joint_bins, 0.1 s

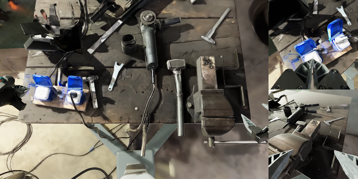R joints 14 56 -9 -128 53 32 49, 255 -399 203, 75 30 -59, 38 -92 1, 82. L joints 8 11 -9 -108 -47 47 -51, 369 386 165, 41 -27 -87, -63 -77 -6, 0. Camera 166 7 888, 26 -1 -97, -4 -100 0

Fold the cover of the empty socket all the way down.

128 128 128 128 128 128 128 253 127 102 126 153 154 128 104 0
